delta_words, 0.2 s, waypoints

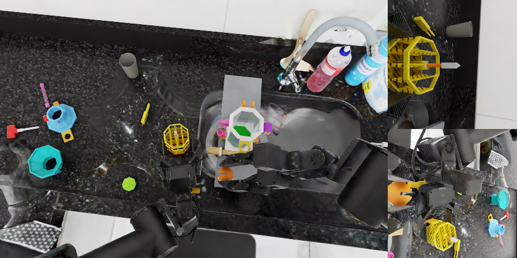R 78 721 114, -70 71 3, 6 1 100, 37. L -52 841 247, -13 28 95, 99 0 14, 85. Camera 884, 0 95 31, 100 0 0

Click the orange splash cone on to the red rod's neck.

R left 18 up 2 away 19 tipaway 1 ccw 1 close 14 L right 0 tipaway 0 open 1
